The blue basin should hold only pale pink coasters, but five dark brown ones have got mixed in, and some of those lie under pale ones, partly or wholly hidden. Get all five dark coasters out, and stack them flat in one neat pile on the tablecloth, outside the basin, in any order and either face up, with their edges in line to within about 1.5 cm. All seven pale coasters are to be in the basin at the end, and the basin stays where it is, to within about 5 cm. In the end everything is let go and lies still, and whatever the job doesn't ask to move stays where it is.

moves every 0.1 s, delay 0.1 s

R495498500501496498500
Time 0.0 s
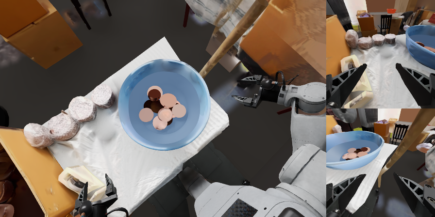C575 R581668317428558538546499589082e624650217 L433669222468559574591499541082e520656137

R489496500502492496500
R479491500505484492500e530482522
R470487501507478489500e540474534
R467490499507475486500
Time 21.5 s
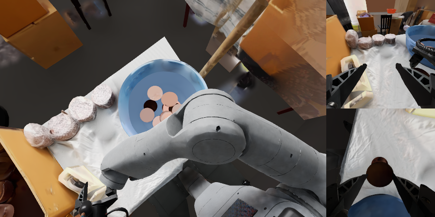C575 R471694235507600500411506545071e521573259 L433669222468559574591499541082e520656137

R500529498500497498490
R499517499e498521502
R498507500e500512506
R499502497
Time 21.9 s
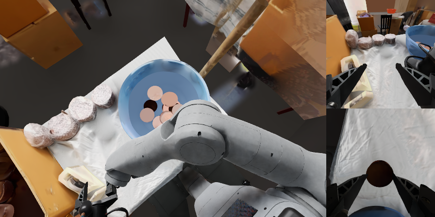C575 R471705235509600500409508541071e518584258 L433669222468559574591499541082e520656137

hold
hold
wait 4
R499501500
R498502500
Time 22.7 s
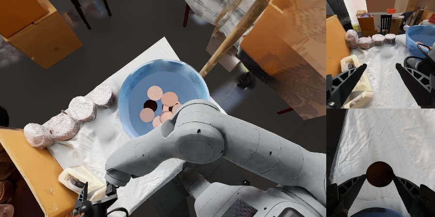C575 R471705234509600500409508541071e518585258 L433669222468559574591499541082e520656137

R498502501
R499503501
R500504501
R501505500
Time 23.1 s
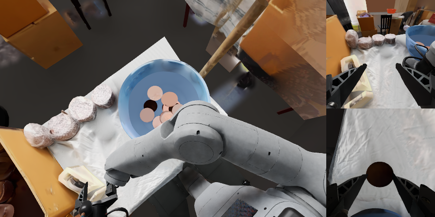C575 R470706234509600500409508542071e518586258 L433669222468559574591499541082e520656137

R500504501e501507504
R500500500
R500500500
hold
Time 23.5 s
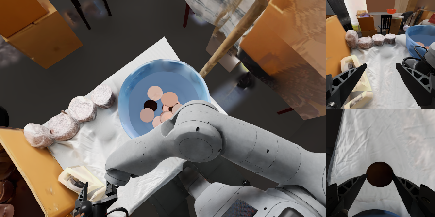C575 R470706234509600500409508541071e518587259 L433669222468559574591499541082e520656137

hold
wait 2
R500500500500499500514
R500500500500500500512
R500500500500500500509
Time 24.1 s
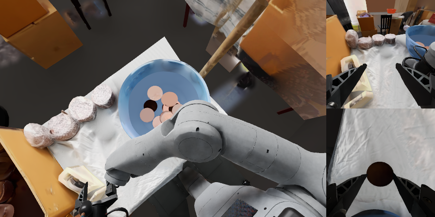C575 R470706234509600500409508541077e518587259 L433669222468559574591499541082e520656137

hold
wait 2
R500491501
R500481501
R500459502500500502500
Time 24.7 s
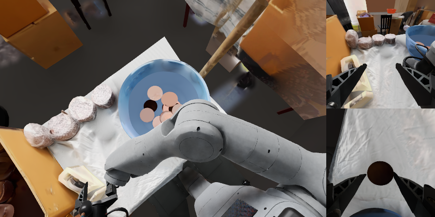C575 R470704234509600500409508541081e519584260 L433669222468559574591499541082e520656137

R501443503501500503500
R499432507501500505500
R501429508500500505500e528455520
R505436525500500505500e534460525
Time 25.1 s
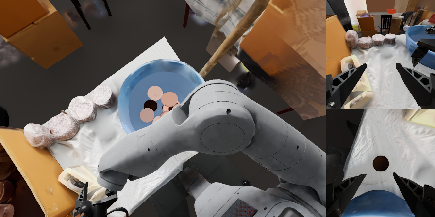C575 R471681237505600500409504541081e526568264 L433669222468559574591499541082e520656137

R509446536500499504500
R513467553
R515485563
R519502568
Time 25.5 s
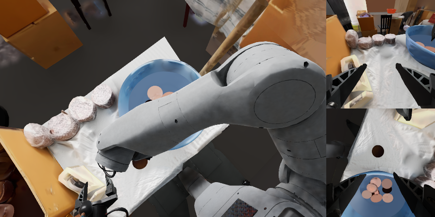C575 R474662254500600500408500540081e539556274 L433669222468559574591499541082e520656137

R518511567e525508529
R518522564e519518529
R517530560
R517537556
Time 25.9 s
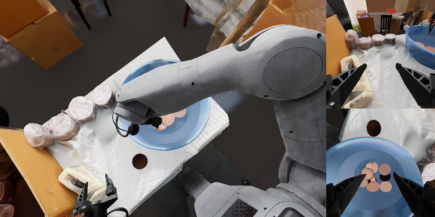C575 R481668282500600501408499540081e548559284 L433669222468559574591499541082e520656137

R515540555
R513536546
R511530538
R506520525
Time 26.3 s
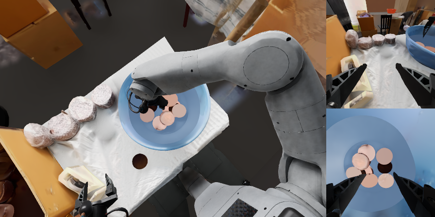C575 R487683303500600501408500540081e550569291 L433669222468559574591499541082e520656137

R505513516
R501506507
R501502503
hold
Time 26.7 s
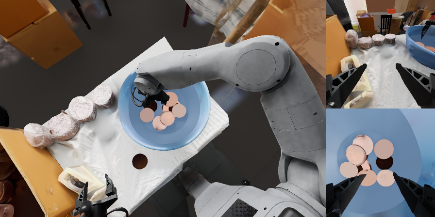C575 R488687309500600501409500541081e549573292 L433669222468559574591499541082e520656137

hold
R494509499500502501500
R488517497500504500500
R484531494499505500500
R482541495499506500500
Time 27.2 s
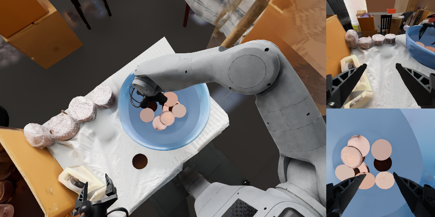C575 R485692308500600501410499544081e546578292 L433669222468559574591499541082e520656137

R491535496499504499500
R497523497
R498510501e493503495
R500503500e495498496
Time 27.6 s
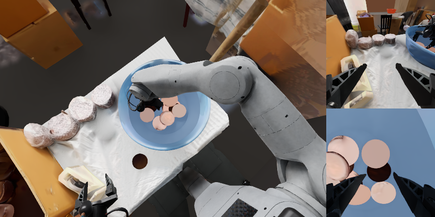C575 R481704307500600499412501548081e541588290 L433669222468559574591499541082e520656137

R500499502
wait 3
R500502500
R500503500
R500504500
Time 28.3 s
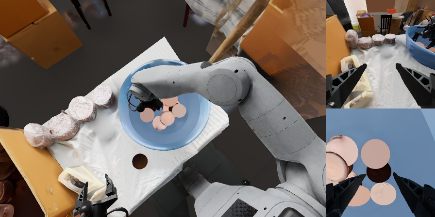C575 R481705307500600500412500548081e540588288 L433669222468559574591499541082e520656137

R500504500
R500504499e493497494
R500504499e492496493
R501503503
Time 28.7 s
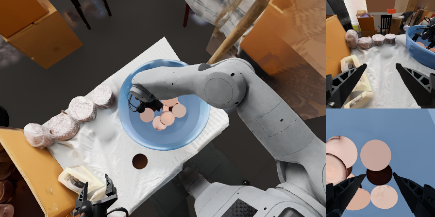C575 R481706306500600499412501548081e538589288 L433669222468559574591499541082e520656137

R500503502
R499504499
R500504499
R500504500e494499495
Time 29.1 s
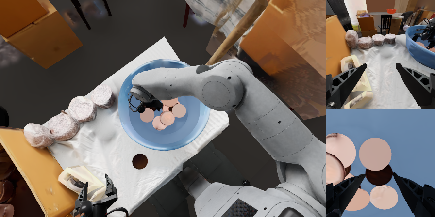C575 R482708307500600500412500548081e537589286 L433669222468559574591499541082e520656137

R500503500e493497494
R500500500500500500500
R500500500
hold
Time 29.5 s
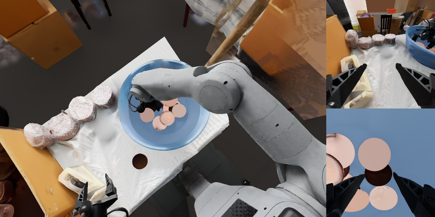C575 R481708307500600500413500549081e536588285 L433669222468559574591499541082e520656137

hold
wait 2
R500500500500500500477
R500500500500500500477
R500500500500500500488
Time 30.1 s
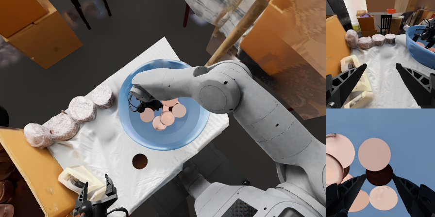C575 R481708307500600500413500549070e536588285 L433669222468559574591499541082e520656137

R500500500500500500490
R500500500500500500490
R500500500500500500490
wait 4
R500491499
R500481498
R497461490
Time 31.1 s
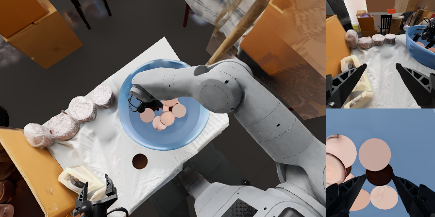C575 R482706307500600499413501549069e536585285 L433669222468559574591499541082e520656137

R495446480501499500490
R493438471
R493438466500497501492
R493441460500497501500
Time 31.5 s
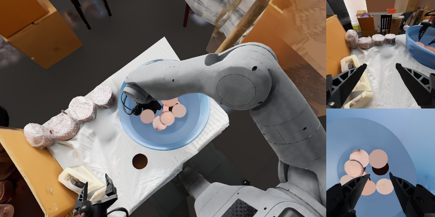C575 R480685298501600500412501548059e539569283 L433669222468559574591499541082e520656137

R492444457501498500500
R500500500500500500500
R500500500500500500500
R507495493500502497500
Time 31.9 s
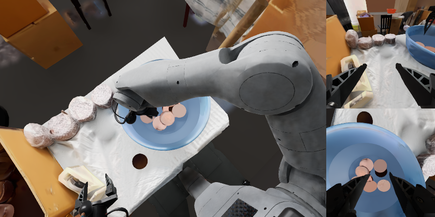C575 R479672289500600499412501547059e541558278 L433669222468559574591499541082e520656137

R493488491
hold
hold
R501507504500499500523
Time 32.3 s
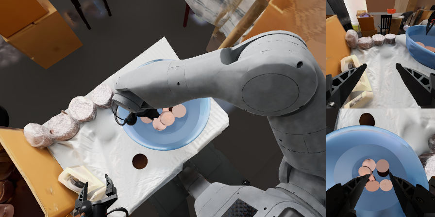C575 R479670287501600499412501547059e541557278 L433669222468559574591499541082e520656137

R502514509500498501523
R503530517500495501512
R504541524501494500500
R506547525500495500500
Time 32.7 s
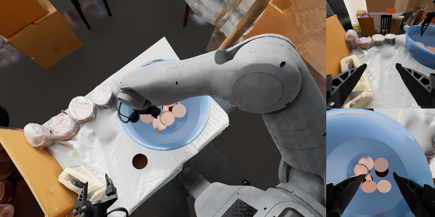C575 R479679292500600500409500542081e540562280 L433669222468559574591499541082e520656137

R504548524500494501500
R504545520500495500500
R503542514500496500500
R500529506
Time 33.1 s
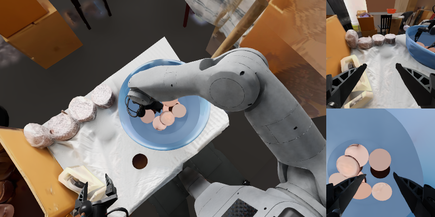C575 R481697301500600500406500534081e537576284 L433669222468559574591499541082e520656137

R501519501
R499508500
R500502500
hold
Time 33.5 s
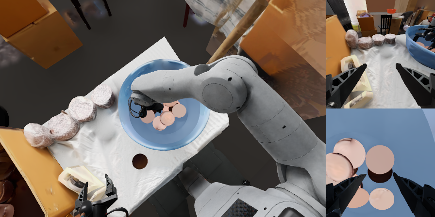C575 R482704302500600500406500534081e536582284 L433669222468559574591499541082e520656137

hold
R499501501
R499503501
R499504500
R499504499
R499504500
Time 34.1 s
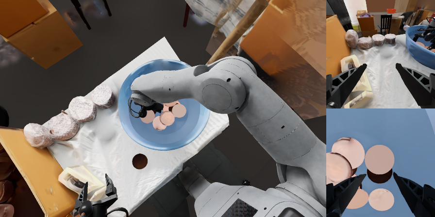C575 R481705302499600500406500534081e535583284 L433669222468559574591499541082e520656137

R500504501e494500494
R500504500e493500493
R500503502
R499503502
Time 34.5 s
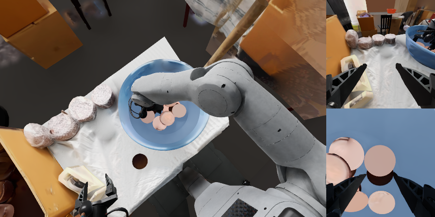C575 R481707302500600500406500533081e534584282 L433669222468559574591499541082e520656137

R499504500
R500504500
R500502500
R500500500
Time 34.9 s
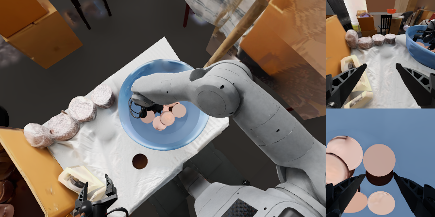C575 R481708302499600500406499533082e533585282 L433669222468559574591499541082e520656137

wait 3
R500500500500500500476
R500500500500500500476
R500500500500500500488
R500500500500500500490
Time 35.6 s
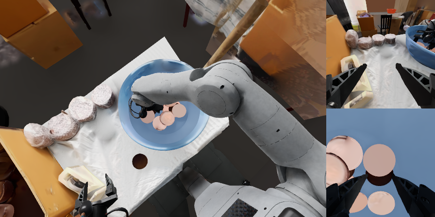C575 R481708302499600500406499533069e534584282 L433669222468559574591499541082e520656137

R500500500500500500490
R500500500500500500490
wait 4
R502496506
R504492512
R505481516
R504471516
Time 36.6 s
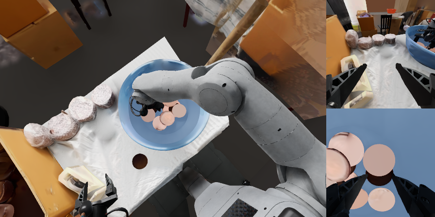C575 R482706305500600500406500533069e535583283 L433669222468559574591499541082e520656137

R502465512
R501463507
R499472501
R498481500
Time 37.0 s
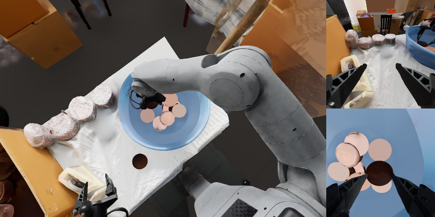C575 R484693309500600500406500533069e538574284 L433669222468559574591499541082e520656137

R500492499
R499497500
hold
hold
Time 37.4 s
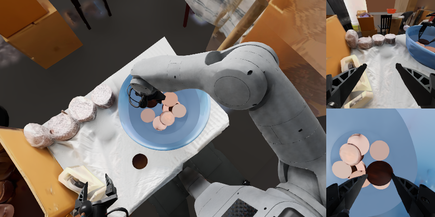C575 R484689309499600500406499533069e539570283 L433669222468559574591499541082e520656137

R499492493
R498485487
R494468475500501500490
R493456463
R489451453500501500490
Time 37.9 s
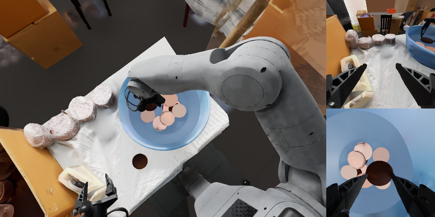C575 R483681301500600500406500535069e540564281 L433669222468559574591499541082e520656137

R490453449
R489462442501501500490e506473482
R488471438e503481484
R488484429499500501490
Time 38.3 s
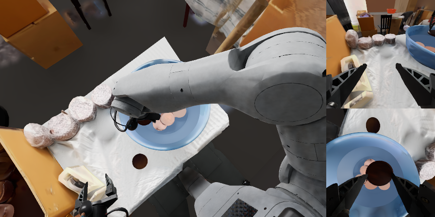C575 R479664279500600501408500538069e541551272 L433669222468559574591499541082e520656137

R488492430
R490504431500500500490
R488511433500501500490
R492532445e474530497
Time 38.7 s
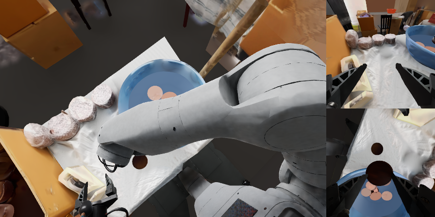C575 R474662251500600501408499540069e536550264 L433669222468559574591499541082e520656137

R493550458e472545506
R498564472498501499490
R500568485
R502559496e485549507
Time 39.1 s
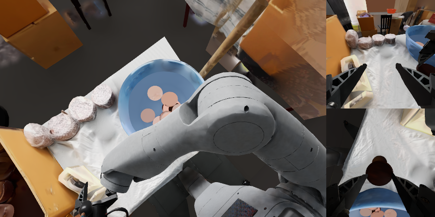C575 R471683236499600501408499540069e526565263 L433669222468559574591499541082e520656137

R502550496e490544506
R500533496
R501521498
R499509500
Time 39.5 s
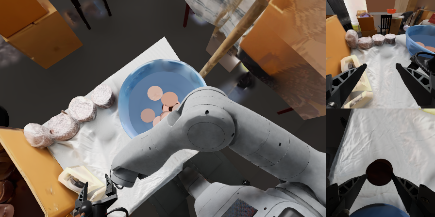C575 R471701235500600500409500541069e522580264 L433669222468559574591499541082e520656137

R500503500
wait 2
R499501500
R499503500
R499504500
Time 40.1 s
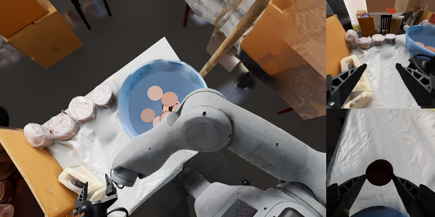C575 R471703235500600500409500541069e521582264 L433669222468559574591499541082e520656137

R500504500
R500504501
R500504501
R500504500
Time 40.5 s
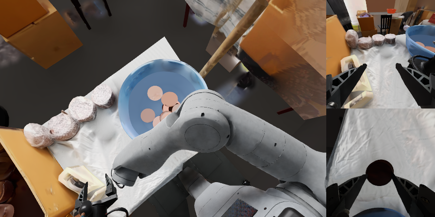C575 R471704235500600500409500541069e521583264 L433669222468559574591499541082e520656137

R500505500
R500505500
R500500500
R500500500
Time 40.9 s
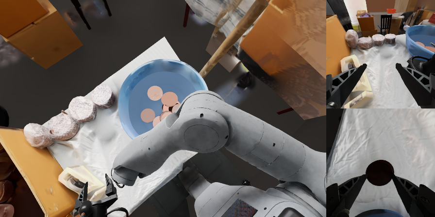C575 R471705235500600500409500541069e521584264 L433669222468559574591499541082e520656137

hold
hold
R500500500500500500514
R500500500500500500514
R500500500500500500510
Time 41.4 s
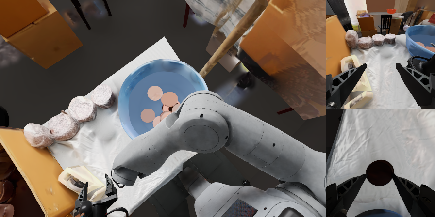C575 R471705235500600500409500541076e521584264 L433669222468559574591499541082e520656137

hold
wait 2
R500491500
R500481500
R500459502500508500500
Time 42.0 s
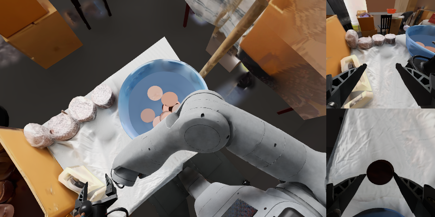C575 R471703235500600500409500540081e521581264 L433669222468559574591499541082e520656137

R501442502500515500500
R499432504500519501500
R502430504500522501500
R510438515500527501500
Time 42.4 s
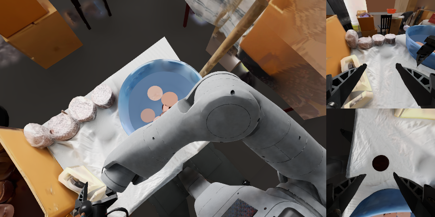C575 R472680236501600500421501562081e528568269 L433669222468559574591499541082e520656137

R519449525500530501500e535458513
R529468536500534501500e537453504
R533481548503537501500
R541496555502538499500
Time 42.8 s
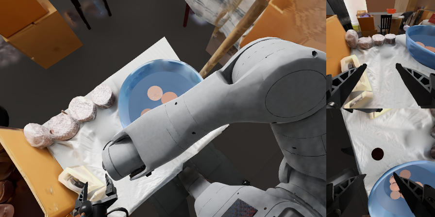C575 R481662247500600498460501592081e542553274 L433669222468559574591499541082e520656137

R542503555501537499500
R542515552501535499500e522481497
R540523549501533499500e515490500
R539535546502529498500
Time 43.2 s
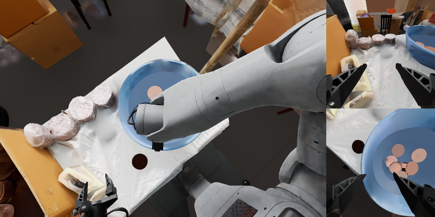C575 R497665268499600499513501599081e553544276 L433669222468559574591499541082e520656137

R535544542501526499500
R530544530499521499500
R525538523499517499500
R515525515499512499500e508522521
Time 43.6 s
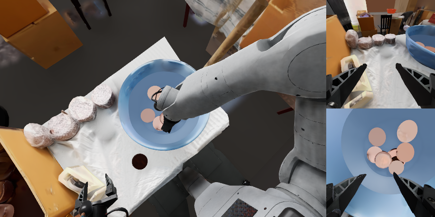C575 R509682284499600500547500588081e555550283 L433669222468559574591499541082e520656137

R510516510500507499500e510518519
R502508502499503500500
R500503499
R499500499
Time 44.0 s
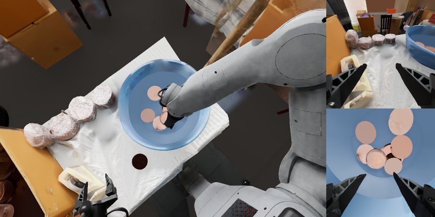C575 R513688287501600500555500584081e557556288 L433669222468559574591499541082e520656137

R500499499
hold
R502504497500497500460
R505510495500494500460
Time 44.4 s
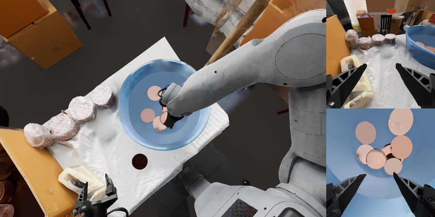C575 R513688288500600500554500584074e557556289 L433669222468559574591499541082e520656137

R508516492500491500460
R509519492500489500467e500515509
R508521493499491499479e499517509
R505522494499494500493
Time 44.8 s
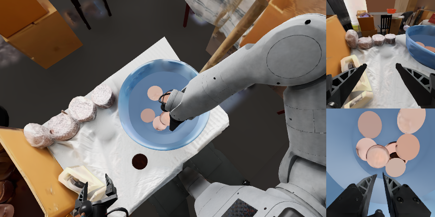C575 R515694285500600501542499591018e557560290 L433669222468559574591499541082e520656137

R502517498500497500500
R503513499
R500507501
R501502500
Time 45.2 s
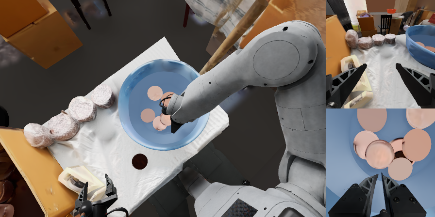C575 R516700284500600500538500592015e555565292 L433669222468559574591499541082e520656137

R500500501
hold
R500502501
R500503502
R501504502
R501503501
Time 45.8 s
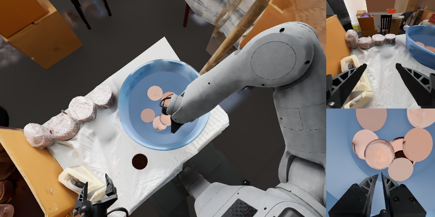C575 R516701284500600500538500592015e554566292 L433669222468559574591499541082e520656137

R500503501
R500504501
R500504500
R500504500
